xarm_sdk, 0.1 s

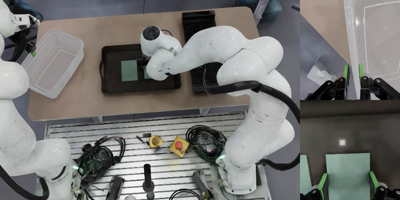R 482 -47 144, 16 0 -99, -1 -100 0, 80. L 550 536 236, -7 -12 -99, -50 -86 13, 24. Camera -239 -13 1327, 41 -1 -91, -7 -100 -2
right.set_servo_cartesian([481.6, -47.0, 144.2, 180.0, -9.4, -0.3])
right.set_gripper_position(772)
left.set_servo_cartesian([550.3, 535.6, 236.3, 172.3, 0.0, -30.0])
left.set_gripper_position(232)

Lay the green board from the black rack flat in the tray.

right.set_servo_cartesian([481.4, -46.4, 145.1, 179.9, -9.5, -0.3])
right.set_gripper_position(850)
left.set_servo_cartesian([549.9, 534.8, 236.1, 172.3, 0.0, -30.0])
left.set_gripper_position(3)
